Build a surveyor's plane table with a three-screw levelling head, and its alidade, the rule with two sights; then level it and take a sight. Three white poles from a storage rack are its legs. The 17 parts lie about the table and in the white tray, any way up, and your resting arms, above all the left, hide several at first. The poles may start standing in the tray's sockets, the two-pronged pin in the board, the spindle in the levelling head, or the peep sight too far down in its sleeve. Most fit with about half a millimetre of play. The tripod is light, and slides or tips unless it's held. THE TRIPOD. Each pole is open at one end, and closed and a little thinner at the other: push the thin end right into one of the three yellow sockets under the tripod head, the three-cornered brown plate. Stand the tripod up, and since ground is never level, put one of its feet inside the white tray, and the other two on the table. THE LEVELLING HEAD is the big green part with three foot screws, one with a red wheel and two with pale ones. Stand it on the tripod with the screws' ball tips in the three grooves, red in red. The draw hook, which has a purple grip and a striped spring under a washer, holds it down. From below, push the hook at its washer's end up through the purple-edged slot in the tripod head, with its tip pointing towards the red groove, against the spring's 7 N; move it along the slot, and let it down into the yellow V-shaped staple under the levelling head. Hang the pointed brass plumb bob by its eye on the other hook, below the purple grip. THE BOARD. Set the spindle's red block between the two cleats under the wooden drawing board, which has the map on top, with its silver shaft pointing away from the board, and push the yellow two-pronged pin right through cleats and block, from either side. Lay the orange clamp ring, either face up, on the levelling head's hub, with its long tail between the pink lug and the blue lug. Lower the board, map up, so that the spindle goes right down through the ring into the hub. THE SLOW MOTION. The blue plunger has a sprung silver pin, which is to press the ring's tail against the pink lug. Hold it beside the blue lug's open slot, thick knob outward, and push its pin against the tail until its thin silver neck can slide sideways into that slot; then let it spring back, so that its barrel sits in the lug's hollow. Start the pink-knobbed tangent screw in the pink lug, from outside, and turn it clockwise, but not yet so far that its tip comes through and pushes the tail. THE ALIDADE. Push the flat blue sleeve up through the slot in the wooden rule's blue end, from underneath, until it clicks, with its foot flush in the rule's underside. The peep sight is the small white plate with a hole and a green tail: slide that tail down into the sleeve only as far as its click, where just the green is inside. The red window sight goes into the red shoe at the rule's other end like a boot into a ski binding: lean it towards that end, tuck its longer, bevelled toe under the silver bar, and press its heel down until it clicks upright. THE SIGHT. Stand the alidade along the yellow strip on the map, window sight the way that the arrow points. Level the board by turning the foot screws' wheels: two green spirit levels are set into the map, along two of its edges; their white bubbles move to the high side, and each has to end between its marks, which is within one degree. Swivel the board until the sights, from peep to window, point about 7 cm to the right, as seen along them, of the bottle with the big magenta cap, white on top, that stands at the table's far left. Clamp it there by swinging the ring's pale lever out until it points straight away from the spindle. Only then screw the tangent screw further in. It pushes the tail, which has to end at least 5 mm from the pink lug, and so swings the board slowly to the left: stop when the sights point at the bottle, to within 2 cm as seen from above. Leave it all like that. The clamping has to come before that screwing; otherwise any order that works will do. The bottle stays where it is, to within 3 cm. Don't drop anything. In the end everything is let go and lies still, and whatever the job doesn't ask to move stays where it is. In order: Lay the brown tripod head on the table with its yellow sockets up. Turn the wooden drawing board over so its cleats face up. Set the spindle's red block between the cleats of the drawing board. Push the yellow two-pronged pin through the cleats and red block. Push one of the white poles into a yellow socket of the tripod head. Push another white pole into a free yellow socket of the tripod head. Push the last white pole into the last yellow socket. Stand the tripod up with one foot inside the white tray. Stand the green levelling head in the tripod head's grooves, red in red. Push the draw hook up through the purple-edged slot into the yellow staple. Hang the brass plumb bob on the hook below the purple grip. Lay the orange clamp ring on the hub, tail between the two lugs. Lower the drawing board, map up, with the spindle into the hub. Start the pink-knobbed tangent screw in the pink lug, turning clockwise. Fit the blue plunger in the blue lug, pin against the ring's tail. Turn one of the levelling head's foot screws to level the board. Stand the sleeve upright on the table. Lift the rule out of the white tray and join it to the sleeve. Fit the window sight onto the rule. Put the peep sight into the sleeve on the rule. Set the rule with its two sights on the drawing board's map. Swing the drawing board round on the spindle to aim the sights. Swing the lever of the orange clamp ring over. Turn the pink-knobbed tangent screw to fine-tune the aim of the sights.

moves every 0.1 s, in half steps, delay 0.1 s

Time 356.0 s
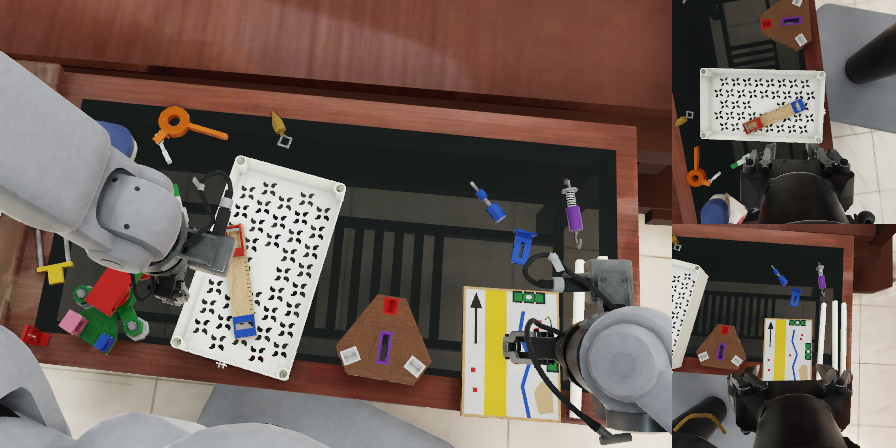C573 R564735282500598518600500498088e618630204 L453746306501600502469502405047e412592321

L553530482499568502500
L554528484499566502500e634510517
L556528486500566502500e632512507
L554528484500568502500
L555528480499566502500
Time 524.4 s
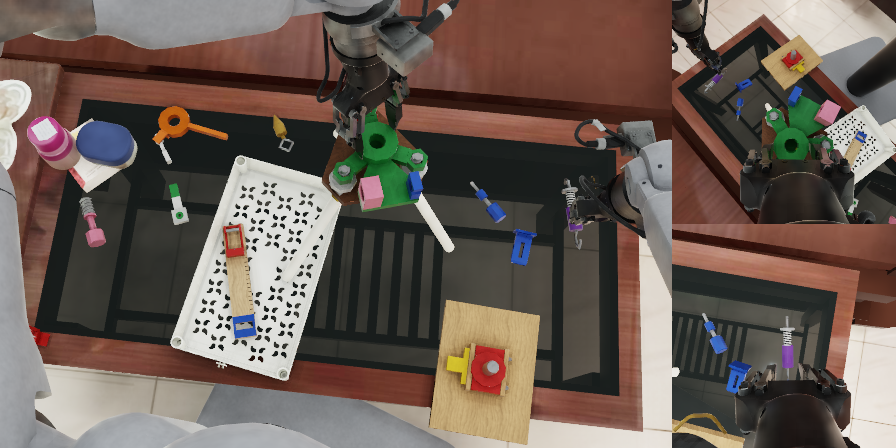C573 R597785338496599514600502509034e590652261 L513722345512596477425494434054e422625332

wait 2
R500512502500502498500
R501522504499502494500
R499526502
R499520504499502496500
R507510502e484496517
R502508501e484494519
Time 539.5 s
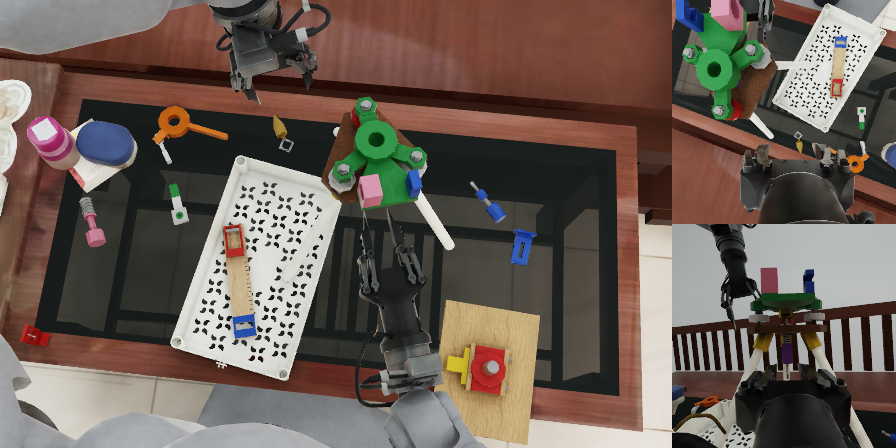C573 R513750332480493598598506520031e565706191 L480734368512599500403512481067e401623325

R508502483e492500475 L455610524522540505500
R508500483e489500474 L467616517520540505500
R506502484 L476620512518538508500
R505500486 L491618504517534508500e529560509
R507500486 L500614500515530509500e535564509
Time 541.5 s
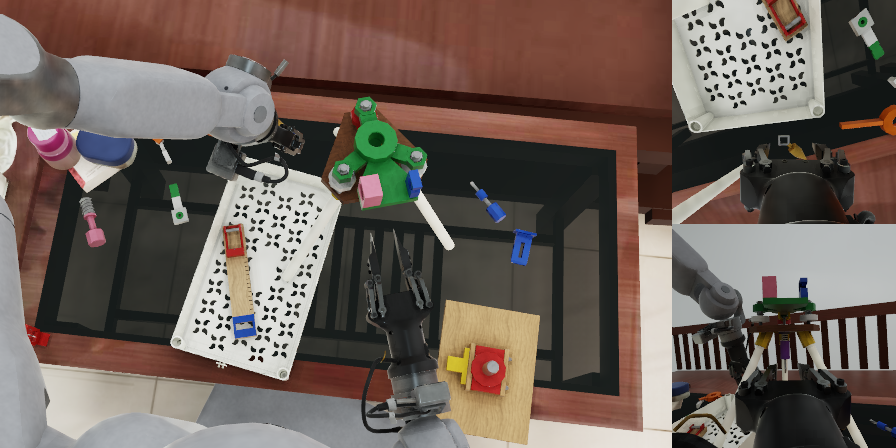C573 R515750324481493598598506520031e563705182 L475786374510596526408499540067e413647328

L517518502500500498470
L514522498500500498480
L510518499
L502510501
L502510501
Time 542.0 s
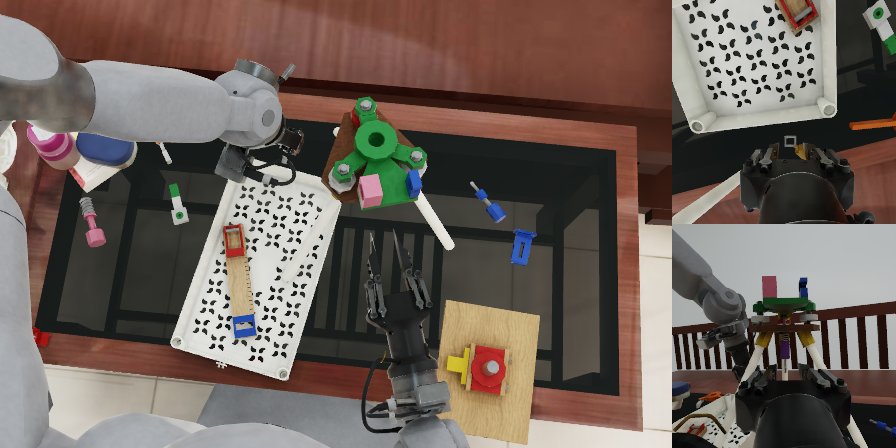C573 R515750324481493598598506520031e563705182 L479790374511596525408500540037e416650328

L500514502
L502516501
L501514504
L501512504
L498508500
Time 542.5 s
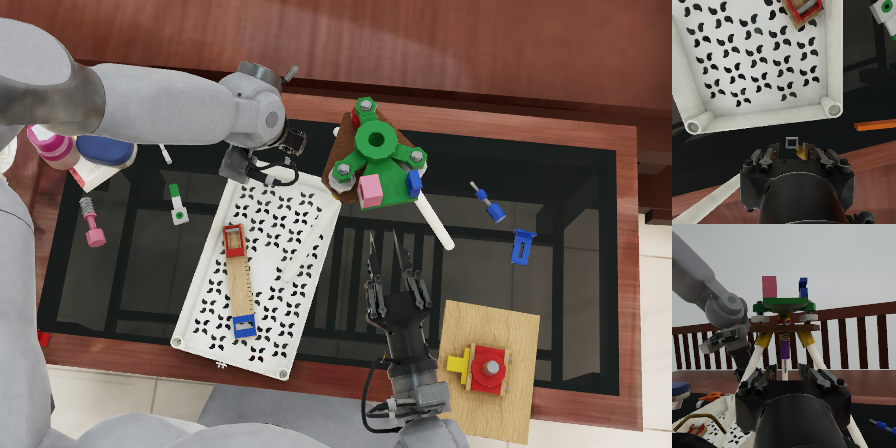C573 R515750324481493598598506520031e563705182 L479792375511596526408500540037e418651328

hold
hold
hold
L500500500500500500463
L500500500500500500463
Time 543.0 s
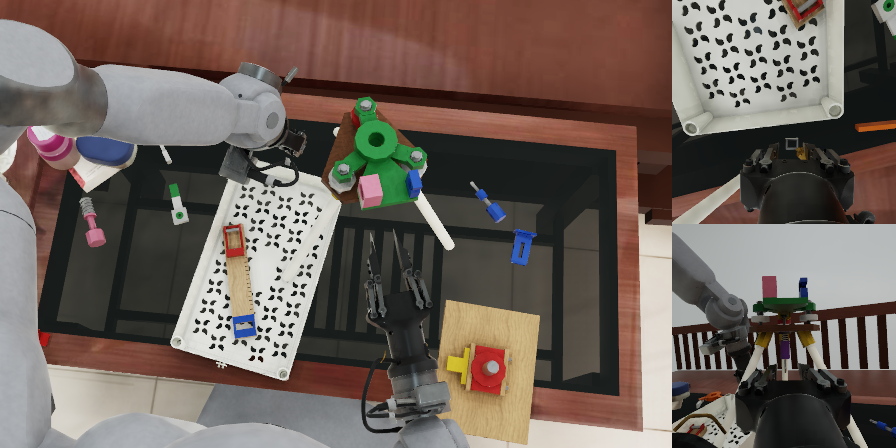C573 R515750324481493598598506520031e563705182 L479793375511596525408500540031e419652328

L500500500500500500477
L498500500500500500481
L500500500500500500481
L500500500500500500481
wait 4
R482494488504490483500 L499460496
R465490476508480465500 L500420492497500497490
R464490474511476462500 L509406454486508479490
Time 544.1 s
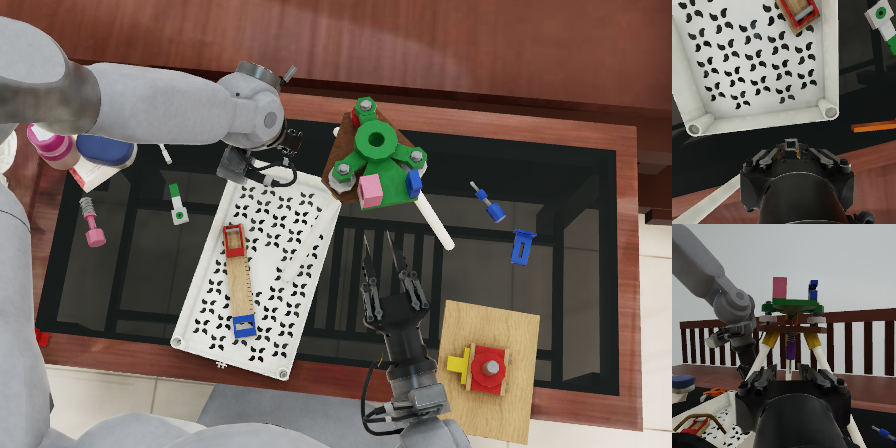C573 R512750322475493597597497525031e565704182 L478789374511596525408500540020e415649327

R462486475511476464500 L511414413476516465490
R462488475513476464500 L498424389472518462490
R462486475516476465500 L500426388474518461490
R465488476516478465500 L500426388474518461490
R462488475518476466500 L500426386472518462490
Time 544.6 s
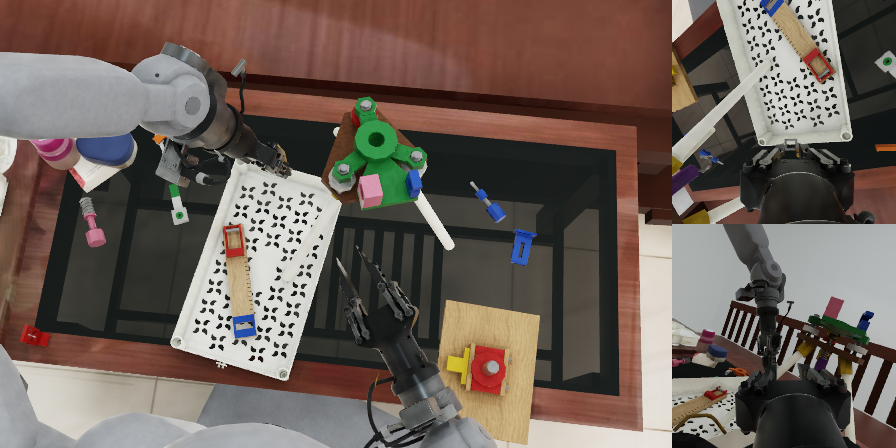C573 R502747315452495587581461543031e573700182 L480768350543590500421538548020e392637320

R462486475521476468500 L499428391474516461490
R465486476521478470500 L499428391473516459490
R470488479518480475500 L496432389474516461490
R475490482515482480500 L495436392474516463490
R480492485514486484500 L497446410477512469490
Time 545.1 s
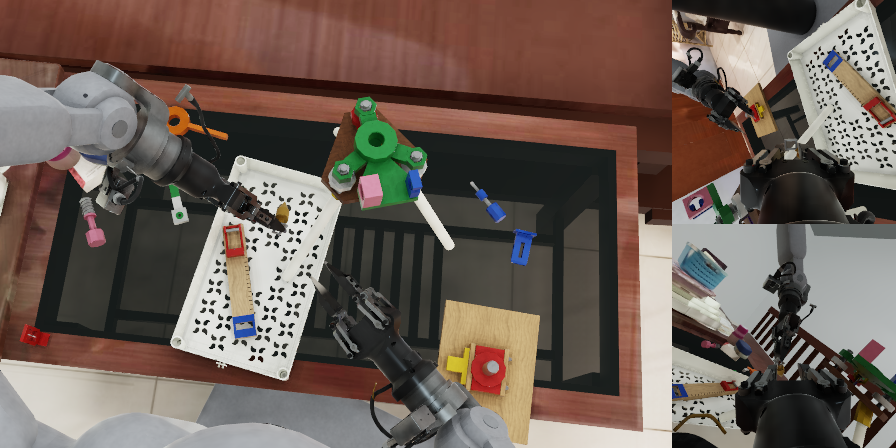C573 R493744309434497575557433548031e578698185 L480748322571565471451574545020e378633309

R480492485513488486500 L496458429483510475490
R480494487511488487500e524488523 L497466439486508479490
R485494489511488487500e525486527 L499470447487506483490
R492496494506494492500 L498486469492504492490
L499496490
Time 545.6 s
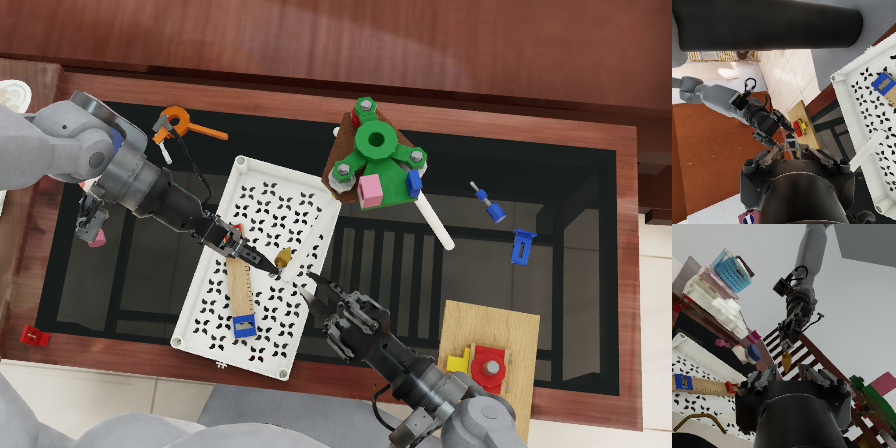C573 R488742306426498567543422545031e582696188 L480738306579544457471588537020e376634307

hold
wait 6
R486502510499500502500
R478502518495500503500
R474500521495502503500
R484500517497502503500
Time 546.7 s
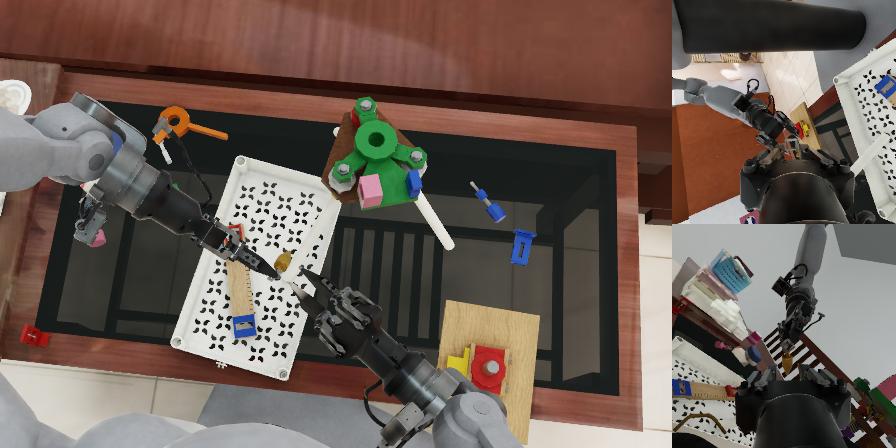C573 R485742308426498567544423546031e581697190 L480738305579543457471589536020e376634307

R485500512e499504519
R488502511e503500520
R489500513
R489500513
R491500513
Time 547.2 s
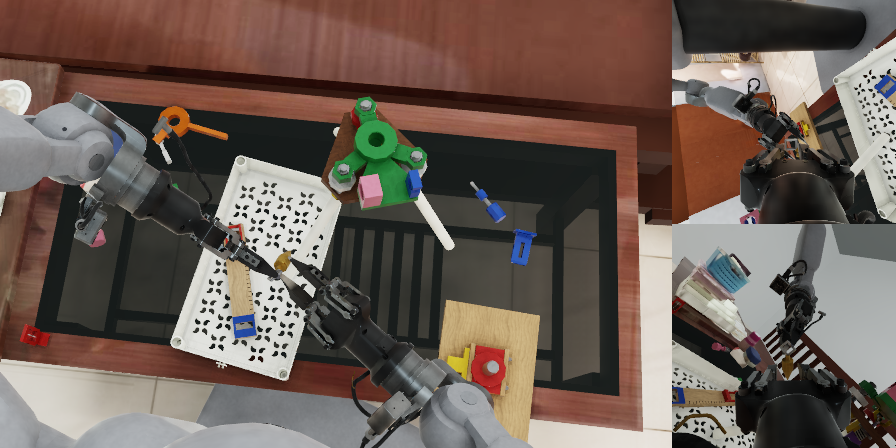C573 R482742311426498568545424547031e579698193 L480738305579543457471589536020e376634307

R492500510
R495502505
R497502503
hold
hold
R500500500500500500468
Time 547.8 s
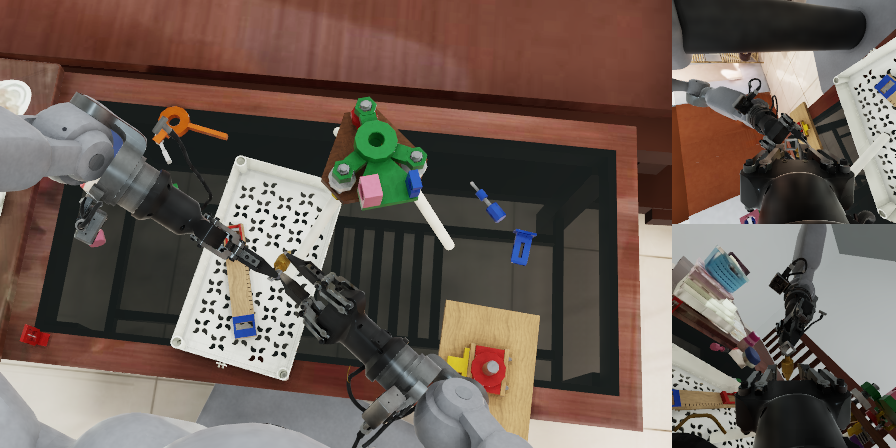C573 R480742312427498568545424547031e578699195 L480738305579543457471589536020e376634307

R500500500500500500468
R500500500500500500480
R500500500500500500482
R500500500500500500482
R500500500500500500482
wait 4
L500500500500500500514
L500500500500500500509
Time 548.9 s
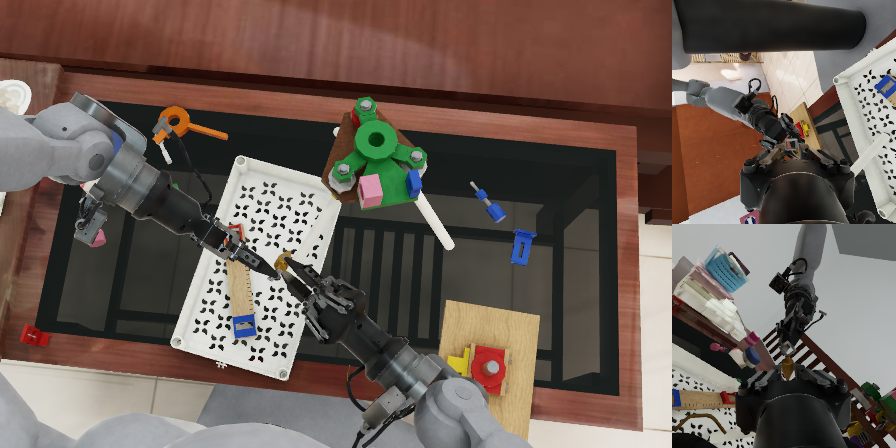C573 R480742312427498568545424547019e578699195 L480738305579543457471589536021e376634307

L500500500500500500507
hold
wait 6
L487494505
L476488512
L473490517
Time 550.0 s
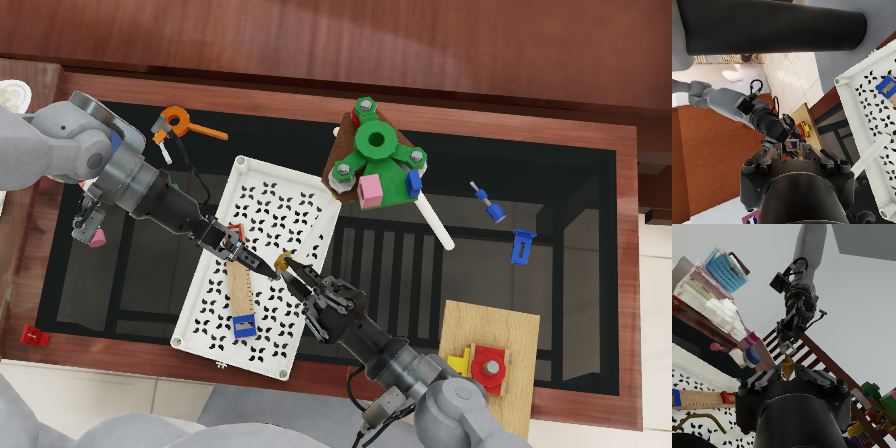C573 R480742312427498568545424547019e578699195 L479736305579543456472589536029e375633306

L477492516
L481494513
L485496512
L486496510
L484496508
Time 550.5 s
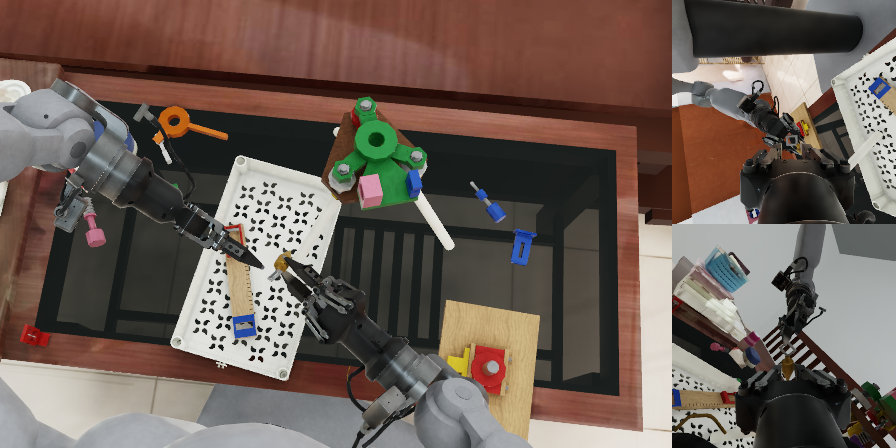C573 R480742312427498568545424547019e578699195 L474734308579543456472589536029e373632304

L484496510
L488498509
L493500506
L495500503
L497502503
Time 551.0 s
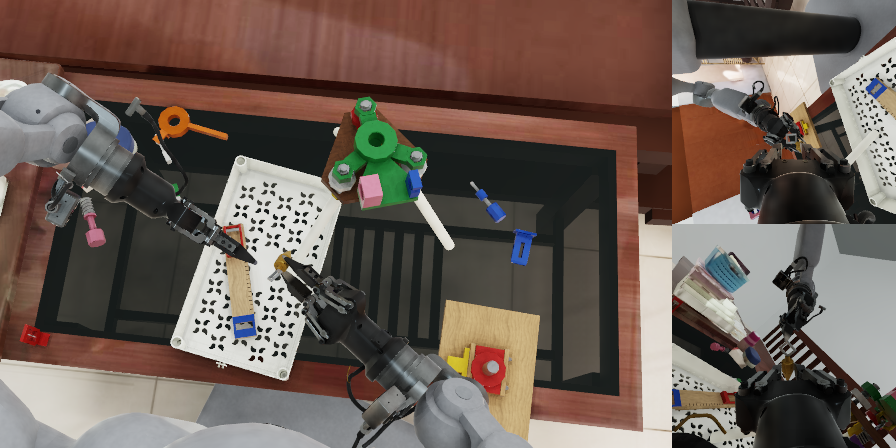C573 R480742312427498568545424547019e578699195 L472733309579543456472589536029e372631303

L497502503
L496502501
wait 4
R521516511484504508490 L492522548512500505540
R545530523467508517490 L483542595522500513540
R561534528463510518490 L476552616529502517529
R561532528465512517490 L472552615531502517510
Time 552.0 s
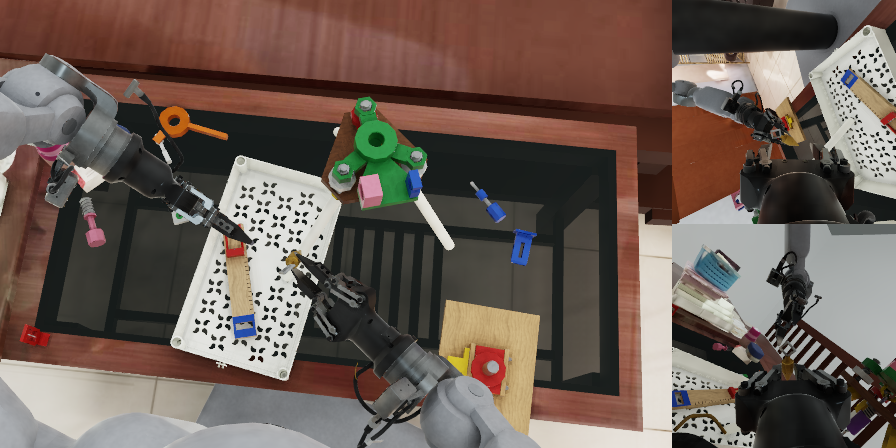C573 R486747315429503570553437557019e579698195 L469739321576552461466583545064e375632306

R556534527465512517490 L464556610530502519500
R556534527465512517490 L461558607530502521500
R561532528468514519490 L459558606532504521500
R561532528468516519490 L456558602530506521500
R558536526466516519490 L451562599531506523500
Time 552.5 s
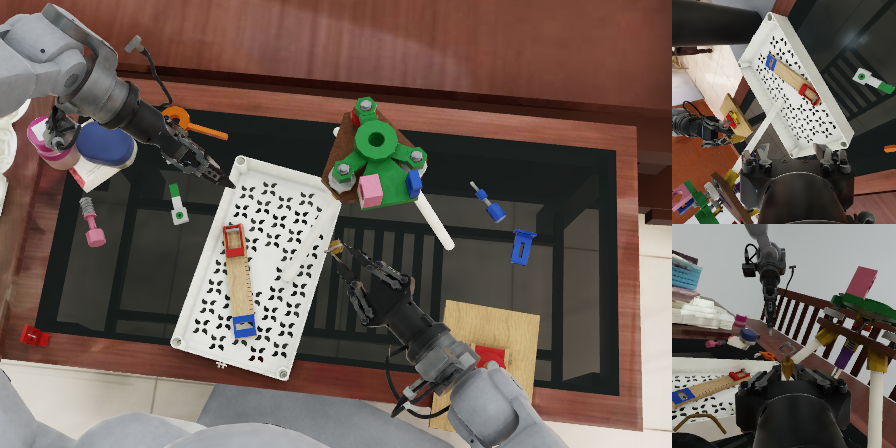C573 R500756321436515575570470565019e582697195 L459755348563574477455559567069e382633312

R559532528468516521490 L448566594531506525500
R554530532472516518490 L442568587527506526500
R547528538475516515490 L441568585527508526500
R521512540488508509490 L437568578528508528500
R504502538 L437566570526508528500
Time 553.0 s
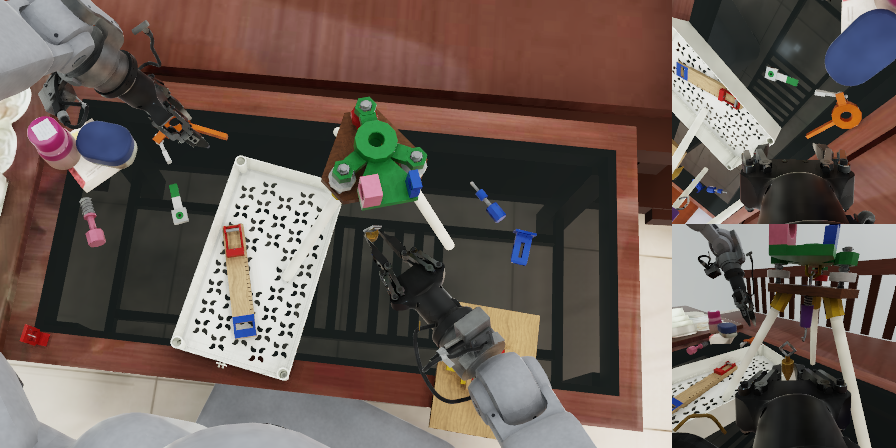C573 R512764329443526578581499559018e582697197 L444772372543590497450527582069e390637318

R499500535 L445556551521508524500
R500502531 L454546539515508519500e516528504
R499502529 L457540524513506517500e508524500
R499500527 L463534518512504514500
R500498516 L483520504506502507500
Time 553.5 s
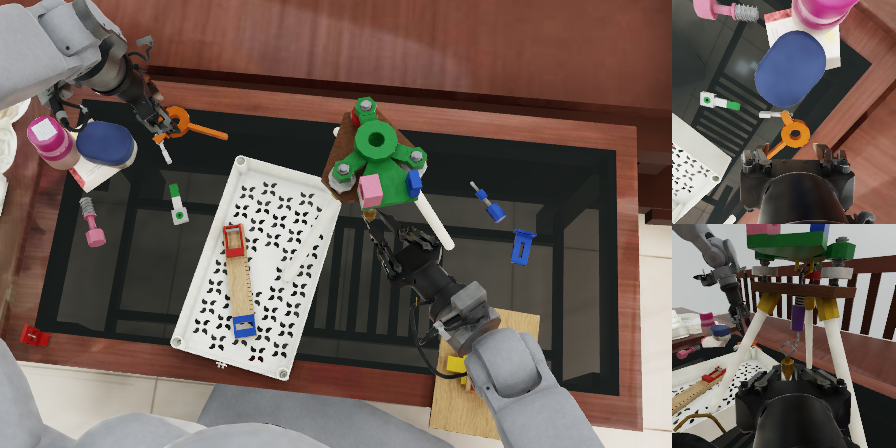C573 R511764337443526578581500559018e579699203 L430784384525596511453502588069e395643320

R503498505 L493508498
R504500501
L503502497
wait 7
R499500511
R497498519498500499490
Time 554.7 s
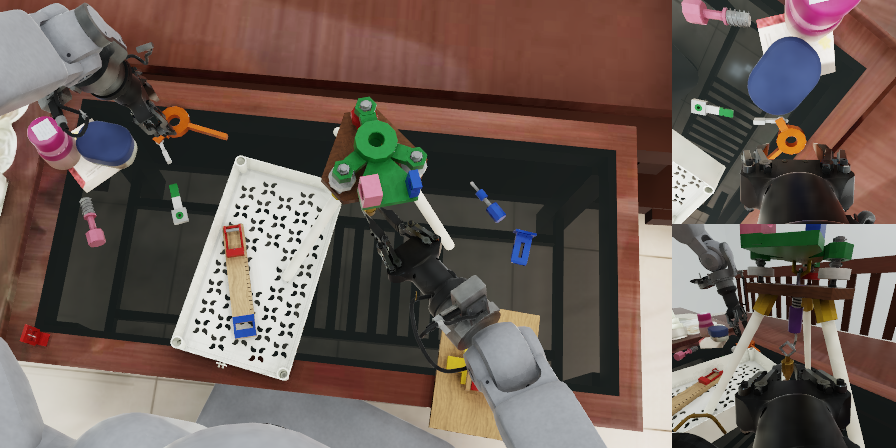C573 R511764338443526578581500559019e578699205 L429786384523597512453500588069e395644321

R495500522
R494500518
R493508514
R495508512
R494506508
